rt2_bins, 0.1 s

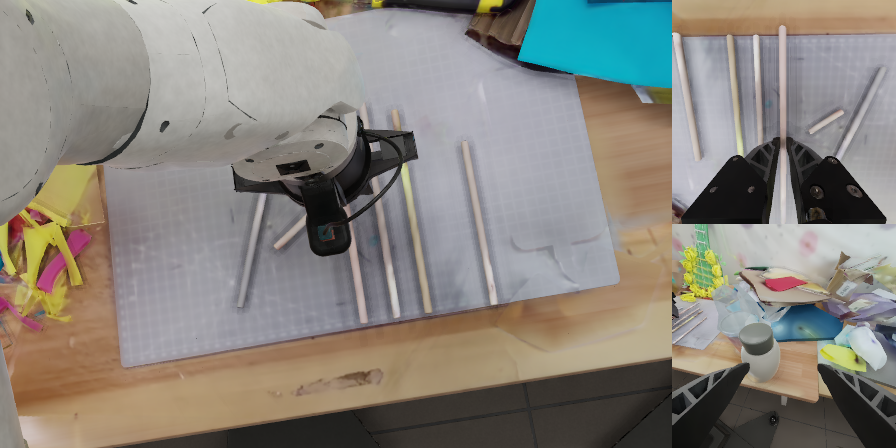R 259 -410 164, 76 31 -57, 38 -93 1, 82. L 378 121 24, 0 0 -100, -18 98 0, 7. Camera 147 -2 872, 23 15 -96, 3 -99 -14

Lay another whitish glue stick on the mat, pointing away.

0 128 128 128 128 128 128 0 128 128 127 128 128 128 255
